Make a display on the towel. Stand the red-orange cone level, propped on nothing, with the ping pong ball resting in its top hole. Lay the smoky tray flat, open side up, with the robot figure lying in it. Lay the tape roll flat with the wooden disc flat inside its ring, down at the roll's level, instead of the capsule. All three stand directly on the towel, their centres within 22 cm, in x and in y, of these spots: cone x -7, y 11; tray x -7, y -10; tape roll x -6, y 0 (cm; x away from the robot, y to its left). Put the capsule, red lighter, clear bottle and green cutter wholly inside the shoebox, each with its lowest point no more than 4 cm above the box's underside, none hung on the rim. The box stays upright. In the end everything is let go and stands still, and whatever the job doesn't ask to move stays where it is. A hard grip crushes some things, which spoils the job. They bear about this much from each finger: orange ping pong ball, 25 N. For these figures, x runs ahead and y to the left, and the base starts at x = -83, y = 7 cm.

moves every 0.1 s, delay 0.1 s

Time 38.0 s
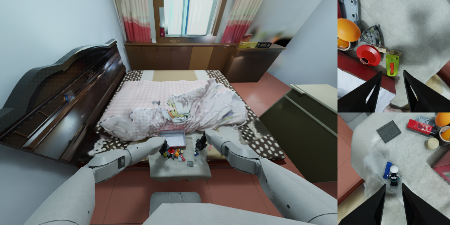C548 R574746343469588464425500566036e590624283 L490743336504600495420500440050e426625275 E500549

Re496499501 L502504500
R501502501e495500501 L502502500
Re495499501 L502501501
L502501501
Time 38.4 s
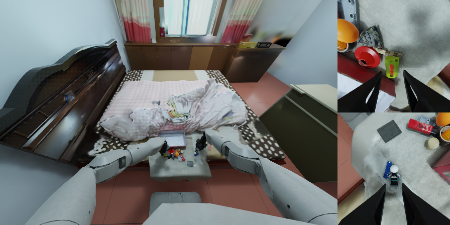C548 R576747342470588464425502566036e590624283 L490744336504600495420500440050e426625275 E500549

R496500502 L501501501
R496500502
hold
hold
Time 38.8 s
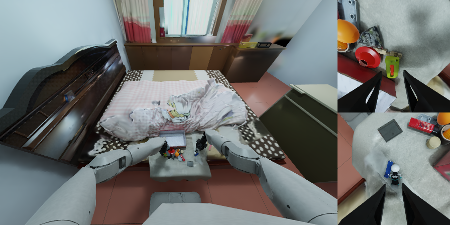C548 R575747343470588464425501566036e590624283 L490744336504600495420500440050e426625275 E500549

R501502500
hold
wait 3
R499506500e492504500 L500507501
R499511501e494510500 L500512502
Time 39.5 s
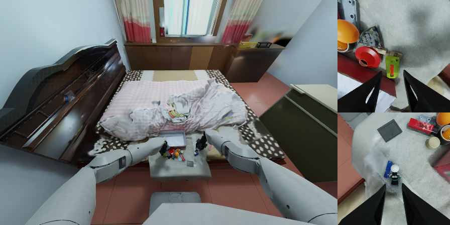C548 R575747343469588464425501566036e590625283 L490744336504600495420500440050e426626275 E500549

R499516502e495516500 L500517502
R500519501 L499519502500501500500
R501520498 L499518501
R502518497 L499516500
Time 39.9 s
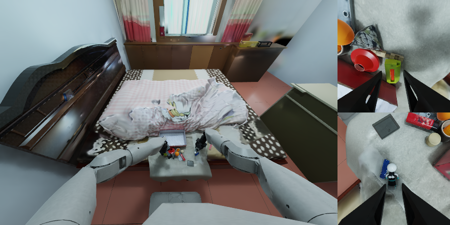C549 R573749338468588465425499566036e588627278 L489747329504600495419500441050e426628269 E500549

R502512498500500499495 L498511499500500500495
R502507498500500499495 L498507500500500500495
R503504498500500499492e496502500 L498504500500499500492
R505503498500500499492e494501500 L498502500500499500492
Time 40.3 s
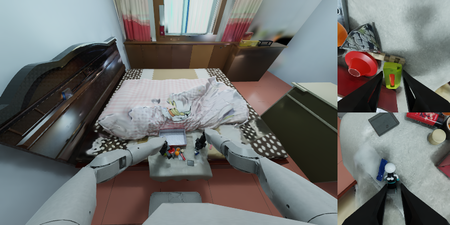C549 R569748338468588465424499565029e586626277 L488746328504600495419500441044e424628268 E500549

R506504497500501499492e495500500 L498502500500500500492
R507503496499500498492 L498501500500500501492
R500500499500500500492 L500500500500500500492
R500500499500500500492 L501500500500500500492
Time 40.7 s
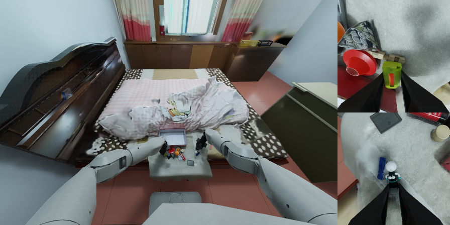C549 R572749337469588465425500566022e586627276 L487747328504600495419501441035e424628268 E500549

R500499500500500500495 L500500500500500500495
R500499501500500500495 L500499500500500500495
R501489500500500500506 L500490499500500500506
R500478500 L500480500
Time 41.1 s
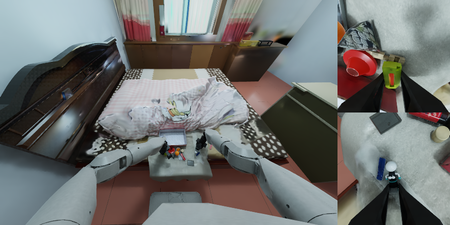C549 R571748337470589464424501565022e590626276 L487746328504600495419500441035e423627268 E500549

R501470500e561482494 L500465500
R512470500e555481495 L495456504
R516480501 L494465507
R510489505 L494479508
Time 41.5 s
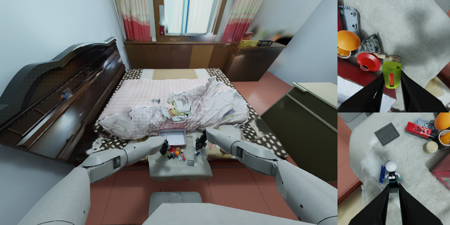C549 R571740335470588464424500565022e603623274 L488733327504600494419500442035e417624268 E500549

R502497503 L495490503
R494498500 L497492500
R494498500 L499491499
R497498500 L497492500
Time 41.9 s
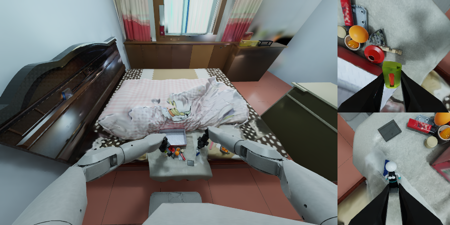C549 R572739337470589465425500566022e606621274 L488730328505600495419501442035e415622269 E500549

L496496500
L497498500
L498499500
L498498500
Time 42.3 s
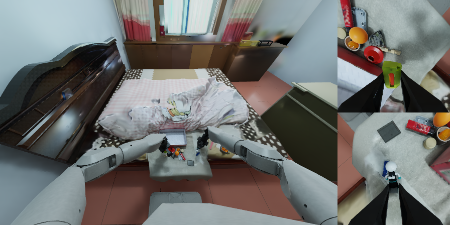C549 R572739337470589465425500566022e606621274 L488729328504600495419500441035e414622268 E500549

L498498500
L498499500
L498499501
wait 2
R495498492500504500500 L500499502500497500500
R491497485500507500500 L501499504500494499500
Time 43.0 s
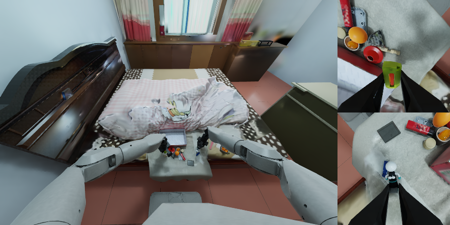C549 R570739337469589466426500567022e608621273 L487729328504600495420500440035e414622268 E500549

R487497473500510501500 L504499506500490499500
R491499465499512499500 L505499508500488499500
R497500468499510499500 L504502505499491499500
R494499469499510500500 L507503502499490498500
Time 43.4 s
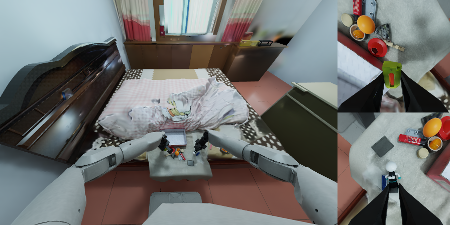C549 R564737326465589470436501577022e618620266 L487728332506600496429502429035e414622268 E500549

R487497470500512500500 L509502504499487498500
R484495471500511501500 L508501505499488498500
R487497467500511501500 L508501506500488498500
R487498465500512500500 L509501508500485498500
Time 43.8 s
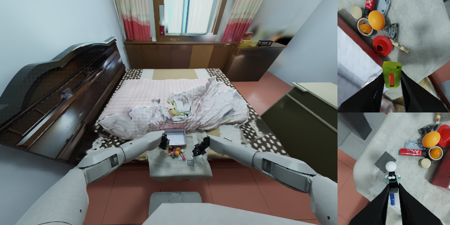C549 R557736316460589477450500586022e626620258 L489728335509600497443503418035e417624267 E500549

R495500473499508499500 L507501505499489498500
R496500480499505500500 L508502505499489498500
R496499486500506500500 L509501508500485498500
R494497493501504501500 L510501510500482497500
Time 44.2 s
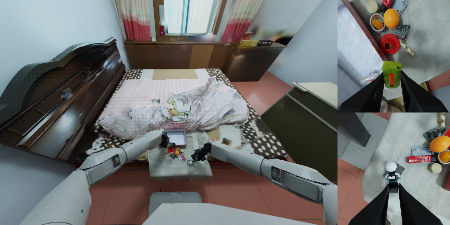C549 R554736307458589481459501591022e631621252 L490728339511599499461503408035e419626267 E500549

R500499496 L511501509499482497500
R503501498 L510502508499482497500
R503501500 L510503509500482498500
R503501500 L511502508499482498500
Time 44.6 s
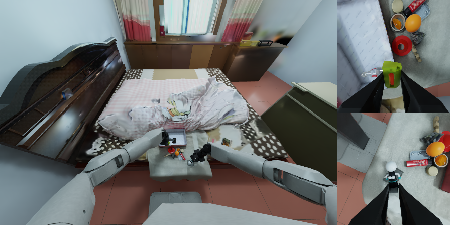C549 R553735307457588481460500592022e632620251 L493727345515599503486505401035e423629265 E500549

R503500500 L511502508499482497500
R502500499 L511502509499482497500
L510503509499482497500
L510503508499482498500
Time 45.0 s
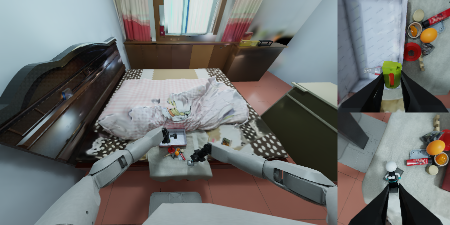C549 R554735307457588481460500592022e632620251 L495727350517598506513504401035e429632264 E500549

L512502507499482497500
L512502507499482497500
L512503507499482497500
L512503507499482498500
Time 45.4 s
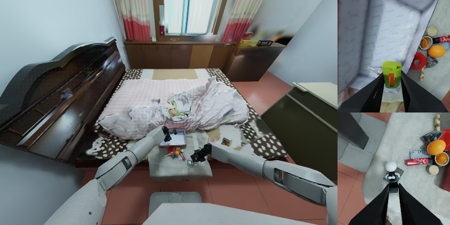C549 R554735307457588481460500592022e632620251 L497727356518598511539503408035e435636262 E500549

L513503507499482497500
L513510507499483498500e535511492
L513517506498483499500e541509494
L513525499497490500500
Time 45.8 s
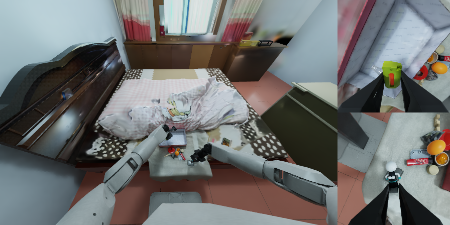C549 R554735307457588481460500592022e632620251 L498728361517597516560503420035e444638261 E500549

L514524493497497500500
L507519496
L504513500499500501500
L503510500
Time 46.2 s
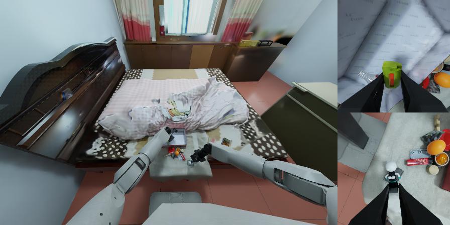C549 R554735307457588481460500592022e632620251 L501739358515598512564499423035e454639261 E500549

L502506503
L504501503
L506501502
L504504502
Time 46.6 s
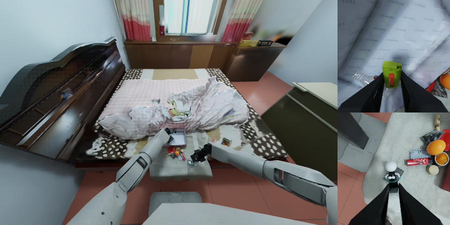C549 R554735307457588481460500592022e632620251 L500741358514598512565500424035e456639262 E500549

L503505503
L503505502500500501500
L504502502500500501517
L505498503500500500517
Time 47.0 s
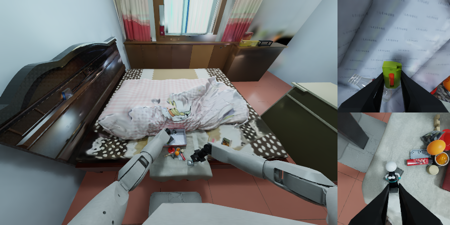C549 R554735307457588481460500592022e632620251 L500743359513598511565500424039e458638263 E500549

L505498501501501499512
L502499501
hold
hold
